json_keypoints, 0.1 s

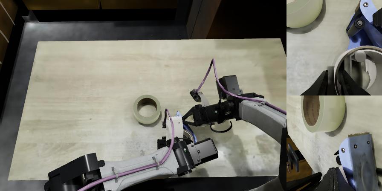R 281 -147 76, 0 77 -64, 19 -63 -76, 0. L 214 -97 60, 50 1 -87, 4 -100 1, 15. Camera 57 -1 818, 40 -1 -92, -2 -100 0
{"right": {"points": [280.8, -239.3, 152.3, 279.4, -140.5, 83.6, 283.1, -153.0, 68.4]}, "left": {"points": [154.1, -98.3, 164.1, 214.4, -115.0, 60.3, 213.1, -79.9, 59.8]}}

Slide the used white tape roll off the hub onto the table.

{"right": {"points": [289.0, -239.3, 148.6, 289.1, -141.0, 79.0, 292.7, -153.7, 63.9]}, "left": {"points": [154.8, -98.7, 155.6, 214.4, -113.6, 51.1, 213.1, -79.0, 51.1]}}
